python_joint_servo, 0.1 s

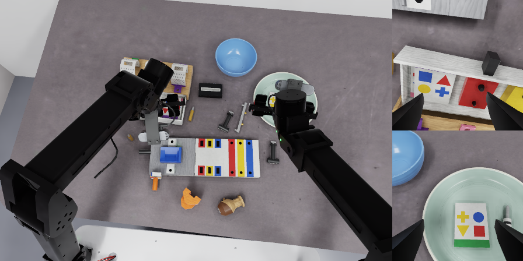R joints 19 102 66 -6 18 15, 472 -201 98, 75 -6 -65, -7 -100 0, 74. L joints -24 117 98 -58 -5 147, 417 142 78, 24 -1 -97, -17 98 -5, 64. Camera 144 5 763, 31 3 -95, 9 -100 0
right.servo_j([0.325, 1.778, 1.151, -0.105, 0.306, 0.255])
right.gripper.move(0.074)
left.servo_j([-0.415, 2.046, 1.704, -1.004, -0.086, 2.566])
left.gripper.move(0.064)

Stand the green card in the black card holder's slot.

right.servo_j([0.294, 1.848, 1.154, -0.078, 0.280, 0.249])
left.servo_j([-0.387, 1.959, 1.604, -0.960, -0.084, 2.487])
left.gripper.move(0.063)
